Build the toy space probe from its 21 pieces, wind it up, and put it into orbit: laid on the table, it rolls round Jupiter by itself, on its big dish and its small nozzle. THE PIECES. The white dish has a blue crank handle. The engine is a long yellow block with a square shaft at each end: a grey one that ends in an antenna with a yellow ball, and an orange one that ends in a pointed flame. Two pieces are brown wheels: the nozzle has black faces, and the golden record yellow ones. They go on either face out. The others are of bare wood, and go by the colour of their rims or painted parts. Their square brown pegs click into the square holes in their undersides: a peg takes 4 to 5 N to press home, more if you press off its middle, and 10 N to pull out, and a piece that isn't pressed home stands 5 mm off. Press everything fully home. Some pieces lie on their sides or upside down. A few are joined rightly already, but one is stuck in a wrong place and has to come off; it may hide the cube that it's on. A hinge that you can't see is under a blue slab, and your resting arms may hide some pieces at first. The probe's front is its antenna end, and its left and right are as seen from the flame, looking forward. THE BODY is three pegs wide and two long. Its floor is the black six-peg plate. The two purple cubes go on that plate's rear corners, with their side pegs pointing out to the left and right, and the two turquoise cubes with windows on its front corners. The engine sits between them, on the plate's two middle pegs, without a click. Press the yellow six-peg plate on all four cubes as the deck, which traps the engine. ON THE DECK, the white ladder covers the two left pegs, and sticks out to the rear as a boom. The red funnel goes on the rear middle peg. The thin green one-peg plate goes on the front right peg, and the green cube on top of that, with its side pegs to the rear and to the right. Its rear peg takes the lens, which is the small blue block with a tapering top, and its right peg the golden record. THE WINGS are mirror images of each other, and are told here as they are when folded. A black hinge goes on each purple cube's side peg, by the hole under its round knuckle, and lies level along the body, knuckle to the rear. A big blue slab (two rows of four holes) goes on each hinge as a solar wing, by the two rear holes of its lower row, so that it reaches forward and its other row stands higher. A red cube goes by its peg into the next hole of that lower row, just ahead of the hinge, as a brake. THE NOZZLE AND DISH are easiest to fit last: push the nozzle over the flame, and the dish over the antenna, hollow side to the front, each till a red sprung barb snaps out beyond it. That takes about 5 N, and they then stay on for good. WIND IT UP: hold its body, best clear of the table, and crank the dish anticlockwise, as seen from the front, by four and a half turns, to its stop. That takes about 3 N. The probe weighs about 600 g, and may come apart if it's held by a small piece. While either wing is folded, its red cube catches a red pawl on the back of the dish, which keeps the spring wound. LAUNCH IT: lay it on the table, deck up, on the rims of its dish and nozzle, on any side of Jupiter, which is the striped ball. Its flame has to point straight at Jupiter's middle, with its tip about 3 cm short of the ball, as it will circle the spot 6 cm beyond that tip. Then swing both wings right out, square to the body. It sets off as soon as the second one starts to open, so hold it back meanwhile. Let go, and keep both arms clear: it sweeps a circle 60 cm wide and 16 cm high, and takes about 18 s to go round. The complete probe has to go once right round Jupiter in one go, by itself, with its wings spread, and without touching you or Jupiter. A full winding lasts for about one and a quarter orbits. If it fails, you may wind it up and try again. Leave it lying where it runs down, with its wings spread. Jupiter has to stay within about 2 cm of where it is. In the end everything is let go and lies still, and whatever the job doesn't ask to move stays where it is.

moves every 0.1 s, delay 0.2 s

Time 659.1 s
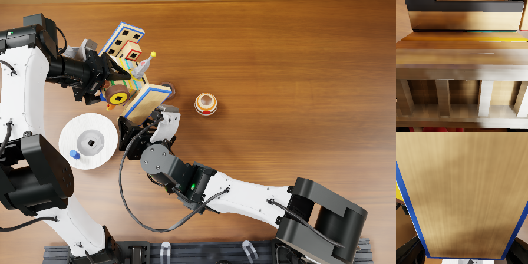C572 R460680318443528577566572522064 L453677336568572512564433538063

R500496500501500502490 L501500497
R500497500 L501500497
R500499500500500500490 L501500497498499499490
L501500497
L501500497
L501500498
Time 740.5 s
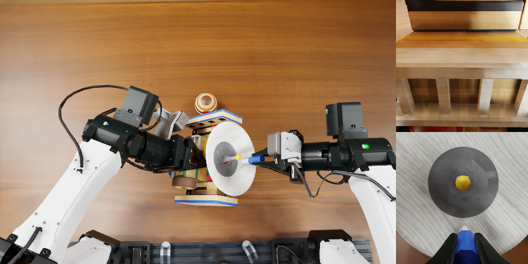C572 R527674295413549505504497600017 L497682290572569490569428493063

R490481521503499502490 L501502495
R486477518502499503490 L500503496500502501490
R483475516502499504490 L499504496500502502490
R480473510501499504490 L498505497500501503490
R479471506500499505490 L498505498499500504490
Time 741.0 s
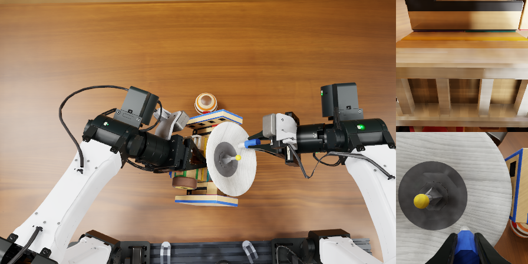C572 R524670303413549506504494600017 L497682291572569490568427492063

R477470500499498505490 L497506499499499504490
R476470495498497506490 L497506500499499504490
R476471489498497506490 L496506501499498504490
R476471484498497506490 L496506502499497505490
R478472477498497505490 L496504502499497504490
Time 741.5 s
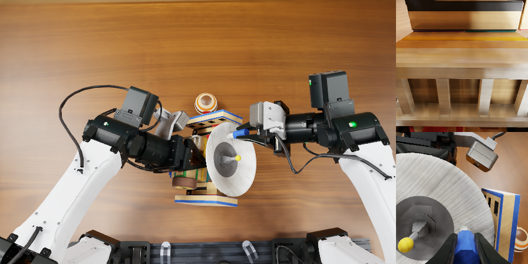C572 R517664304413549506504494600017 L497682291572569490569428492063

R479473473498496505490 L496503504499497504490
R482477469497496505490 L497502505499496504490
R484480466496495506490 L497502506499496504490
R487486464495496505490 L496501507500495504490
R490491462494495505490 L496501508500495504490
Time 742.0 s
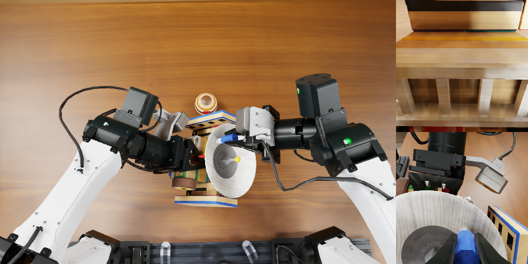C572 R511659299414550507504493600017 L497682290572568489568427493063

R494497461494495505490 L496500508501495504490
R497502460493495505490 L496500509501495504490
R501508461493496504490 L496499509501495503490
R504513463492496502490 L496497509501495503490
R509518468492498501490 L497496509501495502490
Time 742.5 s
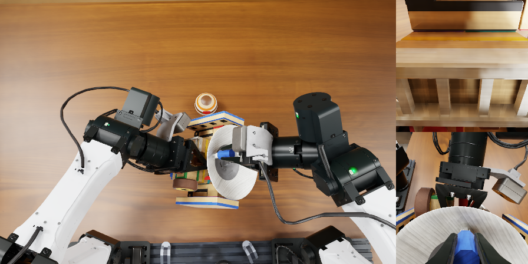C572 R510657289413549509505491599017 L498681289573567488567426492063

R513523472492499500490 L497495509502496501490
R516527478493500498490 L497494508503497501490
R519530484494501497490 L498494507503497500490
R522531492495501497490 L499493506503498499490
R523533496497502496490 L499493504503499499490
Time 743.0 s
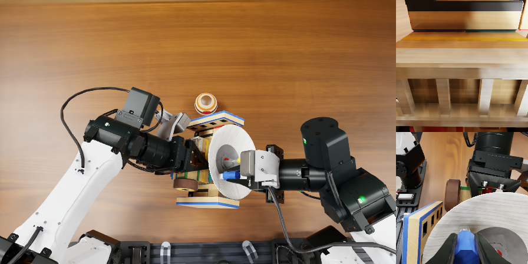C572 R514661281412548506504494600017 L498681290573567488567426494063

R523530501499501496490 L499493502503500499490
R523529506501501496490 L500492500503501499490
R521527511502499496490 L500493499503502499490
R519524514503498497490 L500493498503502499490
R514519510504498497490 L500493498503502499490
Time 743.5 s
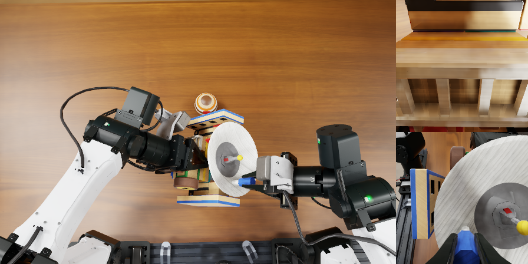C572 R522669281414550507507498600017 L498681290573567489567426494063

R511513510504497499490 L501494497502502499490
R509510510504497500490 L501495497502502499490
R508508509502498500490 L500495497
R505505508502498500490 L500496497501502500490
R504502508502498500490 L500496498
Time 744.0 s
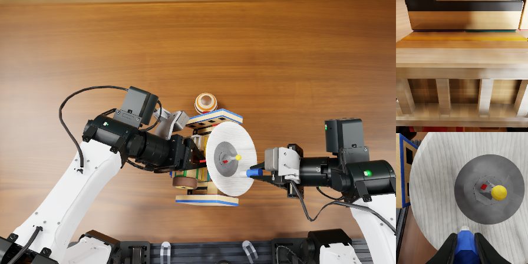C572 R526673287414550507506496600017 L497682291572568490568427493063

R504500508 L500496499502501500490
R503499508501499501490 L501496500
R502498508 L500497501502500500490
R502499508500499502490 L500497502
R502498506 L500497501501500501490
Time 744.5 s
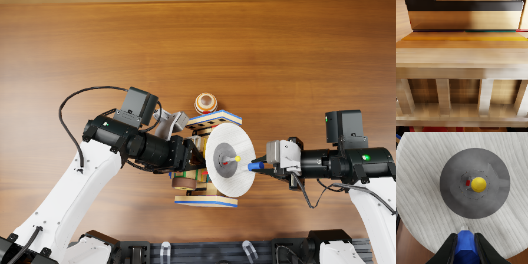C572 R527675290413549505504496600017 L497682290572569489568427493063

R501498504 L500497501
R501497501 L500497501
R501497501 L500497501
R501497501 L500497501
R501497501 L500497501
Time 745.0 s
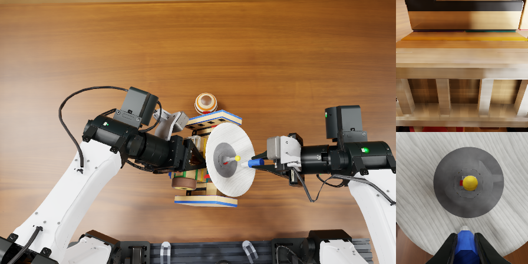C572 R527675291413549505503496600017 L497682290572569489568427493063

R501497501 L500497502
R500497501 L500497502
R500497501 L500497503
R500498500 L500497503
R500498500 L500497503
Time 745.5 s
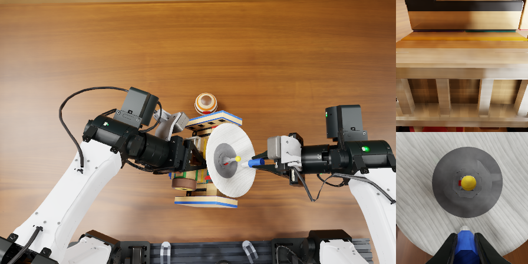C572 R527675291413549505503496600017 L497682290572569489568427493063

L500498503
L500499503
L499499502
hold
hold
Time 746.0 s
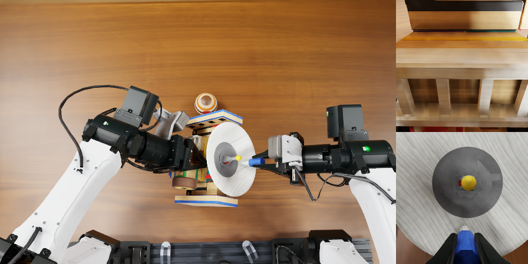C572 R527674292413548505503496600017 L497681290572569490569428492063

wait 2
R501500507501500499490 L501500498501501499490
R502499514502499499490 L502500496
R499495521 L502501495500502499490
R497492524503499500490 L501502493500503499490
R493488523503499501490 L501503494500503500490
R489484523503499502490 L500505495
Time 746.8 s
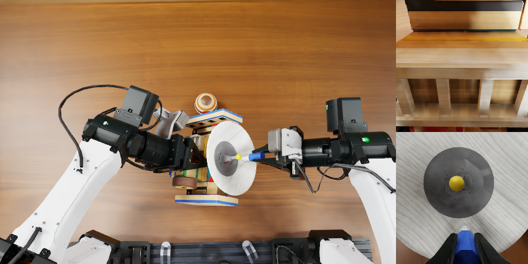C572 R527673296413549504503496600017 L497681290572569490568428492063

R485480520502499503490 L499506495500502501490
R482477517501499503490 L498507496500502502490
R479474512501499504490 L497508496499501503490
R477473507500499505490 L497509497499500503490
R475472501499498505490 L496509498499500504490
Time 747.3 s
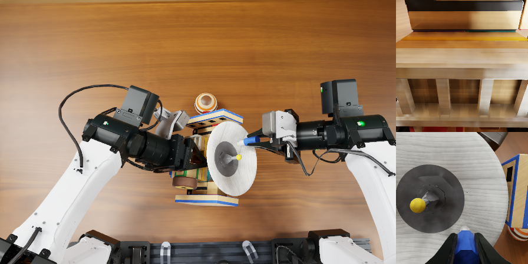C572 R523669303413549505502493600017 L497681291572569490568428492063

R474471496498498505490 L496509499499499504490
R474471489498497506490 L496509500499498504490
R474472484498497506490 L496509501499498504490
R476474478498496505490 L496508502498497503490
R477476473497496505490 L495507503498496503490
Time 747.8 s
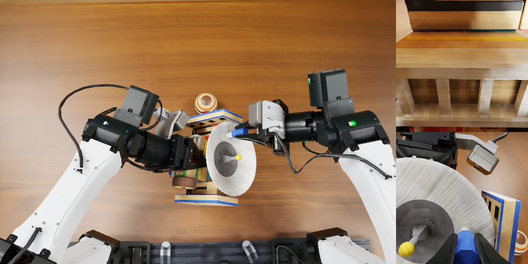C572 R516663304413549506503493600017 L497681291571570490569428492063

R479479468496496505490 L496507503498496503490
R481483465495496505490 L496506504499496503490
R485489463494496505490 L495506505499496503490
R489495461493496505490 L495505506499495503490
R493501461493496504490 L495505506499495503490
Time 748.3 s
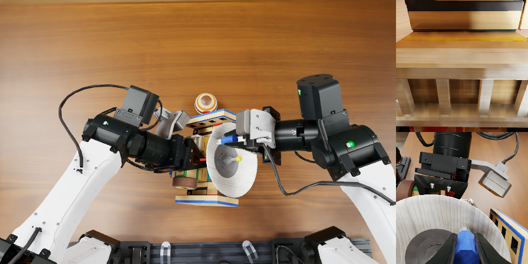C572 R511657297413550507503490599017 L497681290572568489568427492063

R496506461492496503490 L495503507500495503490
R500511463492497503490 L495502507500495502490
R503517465492498502490 L495501508500495502490
R508522470492499500490 L495500508501495501490
R511526475492500499490 L495499508501496500490
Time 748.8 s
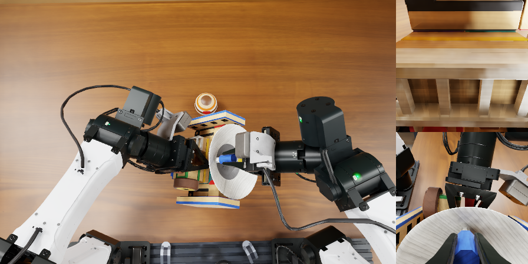C572 R511657287412547507503490599017 L498681290572568488568427492063

R514529481493500497490 L496498506501497499490
R517532486494501497490 L497497505501497499490
R519534493496502496490 L497497505502498498490
R521535498497502495490 L498496504502499498490
R522534503499501495490 L499496502502500497490
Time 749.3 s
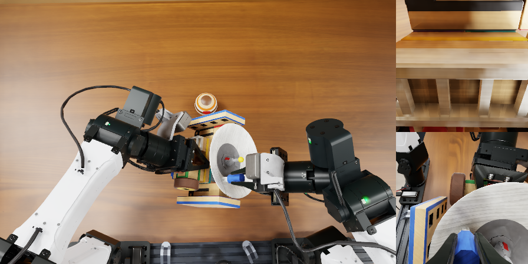C572 R516662280412547505503495600017 L498681290572568489568427493063

R521532507501500495490 L499496500502500497490
R520530512502499495490 L499497499502501497490
R518528514503499496490 L499497497501502497490
R512522510504498497490 L499497496501502497490
R510518511504497498490 L500498496501502498490
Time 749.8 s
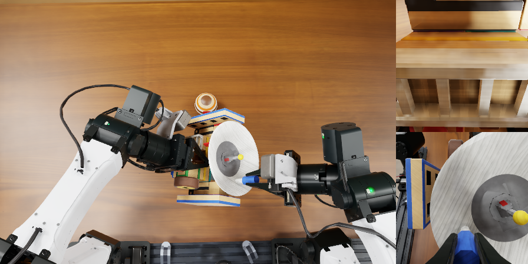C572 R524670282413550506506497600017 L498680291572568490568427492063

R508515511502497499490 L500499495
R507513510 L499500495
R505509509 L499500497500501499490
R504506509502498499490 L499500497
R503505509 L499500497500500499490
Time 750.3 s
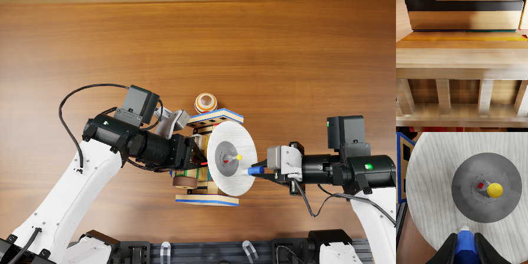C572 R527673287413549506504494600017 L497681291572569490569428491063

R502504508500499500490 L499501498
R502503508 L499501499
R501502509 L498502499500500499490
R501502507 L499502499
R500502504 L499501498
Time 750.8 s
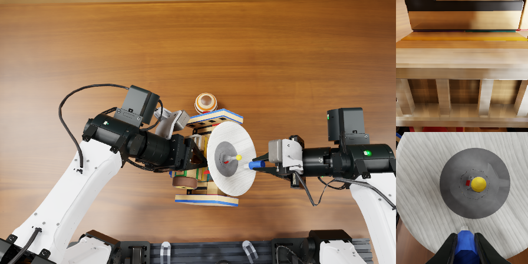C572 R528674291413548505503494600017 L497681291571569490569428492063

R500501502 L499501498
R500501502 L499501499
R500501502 L499501498
R500501502 L500501498
L500501498
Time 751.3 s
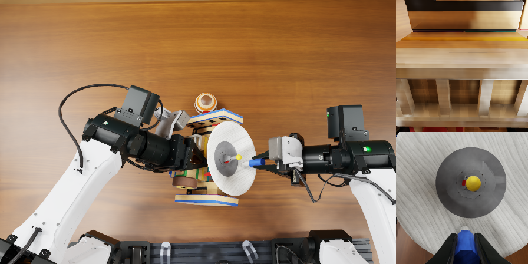C572 R528674291413548505503495600017 L497681291571570490569428492063

L500501498
L500501498
L500501498
L500502498
L500502498
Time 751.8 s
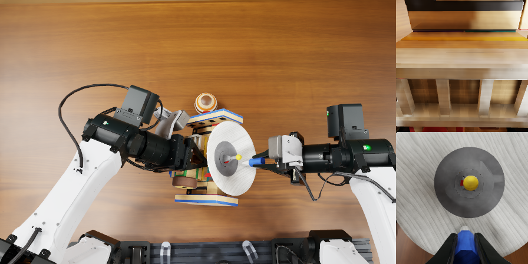C572 R528674292413548505503495600017 L497681291571569490569428491063

L500501498
L500501498
hold
hold
hold
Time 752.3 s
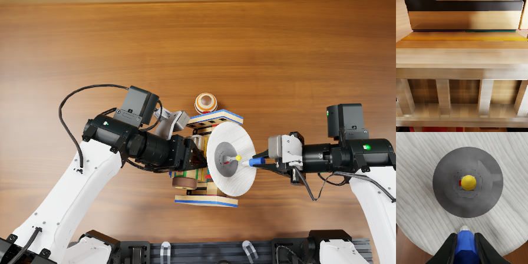C572 R528674292413549505503495600017 L497681290572569490568427491063

hold
hold
R501500507500499501490 L501500498
R502499514 L502499496500501500490
R499495521502499501490 L502500495500502500490
R497490523 L501500495
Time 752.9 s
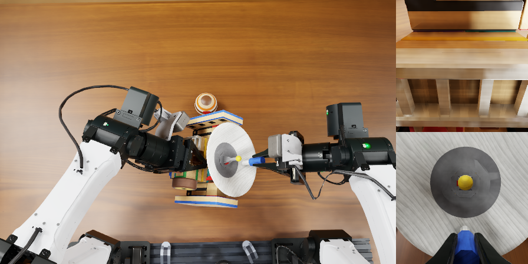C572 R527674294413549503502496600017 L497682290572569490568428492063

R493485522503500502490 L501501496500503500490
R490482521502500502490 L500503496500502501490
R486479517501500503490 L499504497499502502490
R484475515501499504490 L499505497499501503490
R481473511500499504490 L498505498499501503490
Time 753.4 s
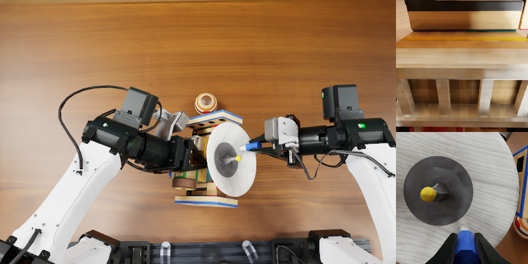C572 R525671301413548503501494600017 L497682290572569490568427491063

R479471507500499505490 L498506499498500504490
R477470500499499506490 L497507500498499504490
R476469495498499506490 L497507501498499504490
R477469488498498506490 L497506501498498504490
R477468482498497506490 L498506502498498504490
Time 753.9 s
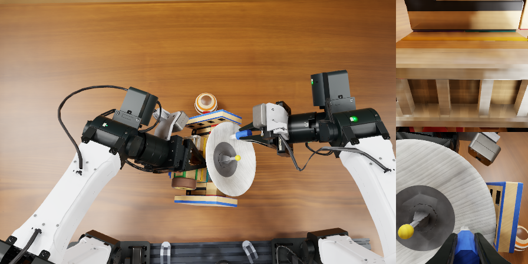C572 R518666305413549504501493600017 L496682291571569491569428492063

R478470475498497507490 L498505503498497504490
R478472470497496507490 L497505504498497504490
R481477466495496507490 L497504505498496504490
R484483463494496506490 L497505506498496504490
R488489461494496506490 L497504506498496504490
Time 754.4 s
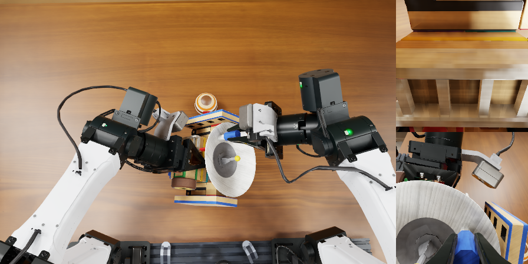C572 R512659301413550506502491600017 L496681290572568490568427492063

R491494458493495505490 L497504506498496504490
R495500457492495505490 L497503507499496504490
R498505458491495504490 L497502508499495504490
R502512460491496503490 L497501509499495503490
R506517463491497502490 L496500509499495502490
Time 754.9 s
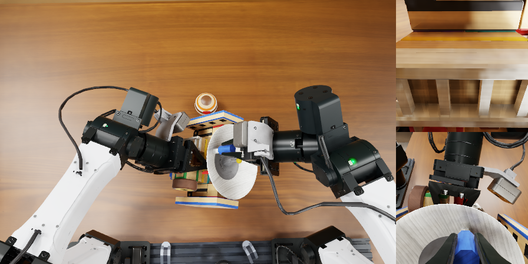C572 R510656291413549507502489599017 L497681289573568489567426491063

R511522468491499500490 L496499509500495502490
R514527473491500499490 L497498509500496501490
R517530479492501498490 L497497508500497501490
R520532485493502497490 L498496507501498500490
R522534493495503496490 L499495506
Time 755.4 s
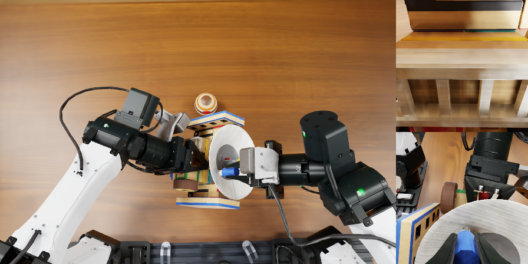C572 R513660281412547504500492600017 L497681289573568489567426493063

R523533498497503495490 L501494504502500498490
R523531503499502496490 L501494503
R523529507501500496490 L501494501501501498490
R521527511502499497490 L501495499501502498490
R519524512504498497490 L502495498501502498490
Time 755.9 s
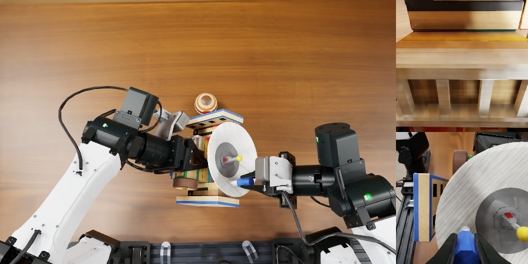C572 R522668280413550505505497600017 L497681290573567490567426492063

R512518507504497498490 L502495497
R509514507503497499490 L502497497500502499490
R508511508501497500490 L502498497
R507510508 L501498497499501500490
R505506508501498500490 L501498498
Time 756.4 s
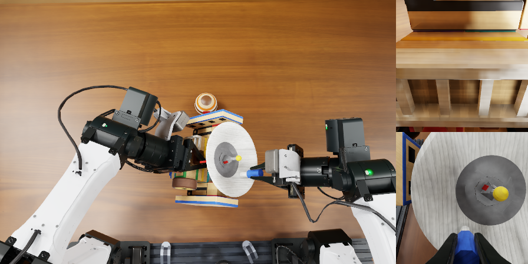C572 R526673286413549506503494600017 L497681290573568490567427491063

R504503507501499500490 L501498500500500500490
R504502507 L501498501
R504502506499500500490 L501499501500500500490
R503501507 L501499502
R503501508499500501490 L501500502500500501490
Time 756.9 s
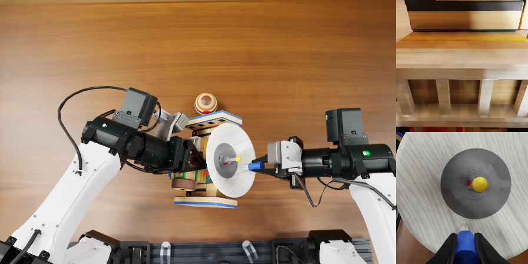C572 R527674290413548504501494600017 L497681290572568490568427492063

R502500505
R502500503 L501499502
R502500501 L500499502
R502500501 L500499502
R502500500 L501499502
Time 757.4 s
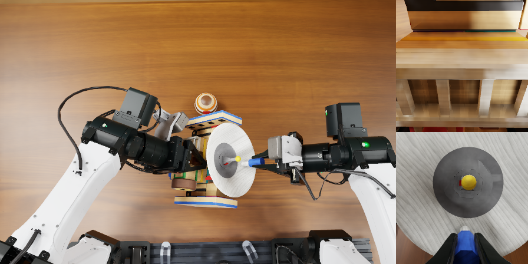C572 R527674292412548503500494600017 L496682290572569490568427492063

R502500500 L501499502
L500499503
R502500501 L500499503
L500499503
L500499503
L500499503
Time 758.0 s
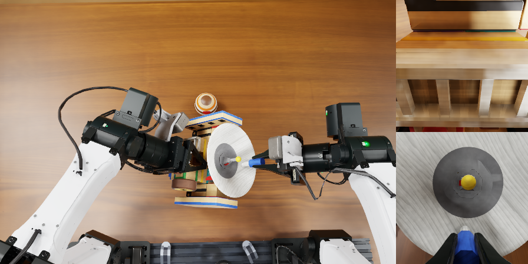C572 R528674292412548503500495600017 L497682290572568489568427492063

L500499502
hold
hold
hold
hold
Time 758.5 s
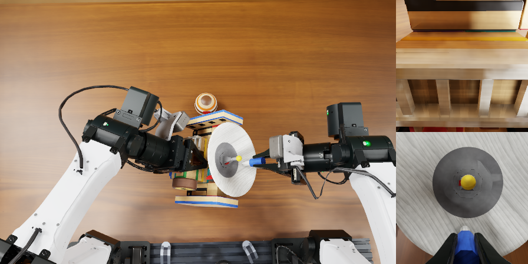C572 R528674292412547503501495600017 L497681290572569489568427492063

R501500507501500500490 L500500498500501500490
R501499515502499500490 L501500496500502499490
R499496521 L501501495
R497492523502499501490 L501502495500503500490
R493488522502499502490 L500503496
R490485520503499502490 L499504496500502501490
R491487515502500502490 L499505495
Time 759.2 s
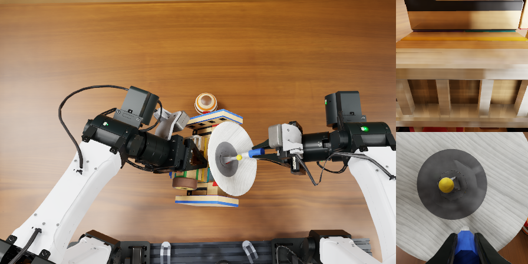C572 R527673298412547502499496600017 L497681290572569490568427492063

R489486511 L499505495
R488485509501500503490 L499505496500501501490
R488485507501499503490 L498505497
R488485506501498503490 L498505497
R489486504501498504490 L498505497
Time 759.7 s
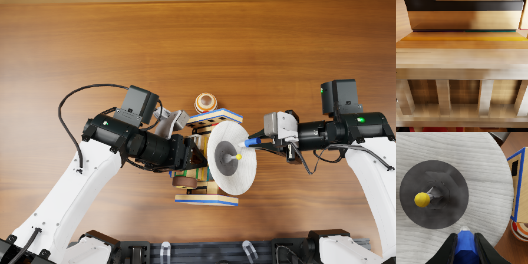C572 R525671302412548503501495600017 L497681291571569490569428492063

R488486503501498504490 L498505498499500501490
R487485502501498504490 L498505498
R487484503501498504490 L498505498
R488485502502498504490 L498505498
R489487501502498504490 L499505498
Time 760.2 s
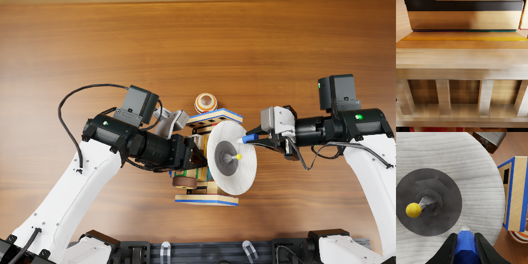C572 R523669304413548503501496600017 L497681291571569490569428492063

R490488500502498504490 L499505498
R491488499502497504490 L499505498
R491489499502497504490 L499504498
R491489499503497504490 L499504498
R493490499502497504490 L499504498
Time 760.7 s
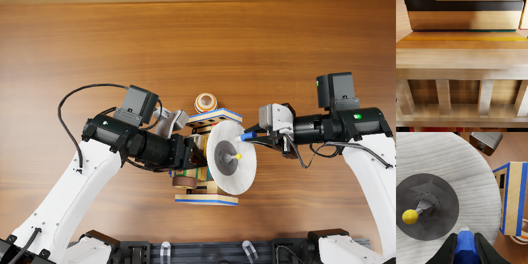C572 R523668304413549503502496600017 L497681291571569490569428492063

R495491498501498504490 L499504498
R496492498500498504490 L499504498
R496494497500499503490 L499504498
R497494497500499503490 L499504498
R498496497499499503490 L499504498
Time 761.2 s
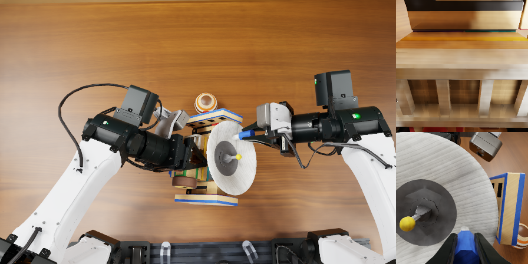C572 R521667305412548503501494600017 L497681291571569490569428491063

R498496497 L498504498
R499497497 L498504499
R499497498 L498503500
R500498498 L498503500
R500498498 L498503500
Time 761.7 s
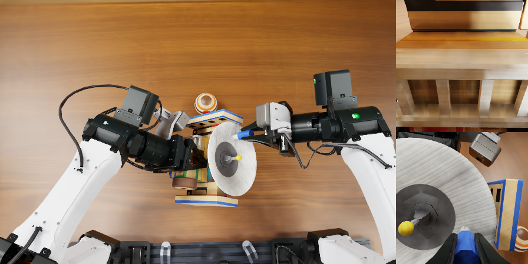C572 R521667305412547503500494600017 L497681290572569489568427492063

R499498498 L498503500
R499498499 L498503500
R500498499 L498503501
R500498499 L498503501
R499498499 L498503501
R499498498 L498502501
R499498499 L498502501
R499498499 L499502501
R498497499 L499502501
R497496499 L498502501
R496495500 L498502501
R496494500 L498502501
R496494500 L499502502
R497495500 L499501502
R498495500 L499501502
R498495500 L499501502
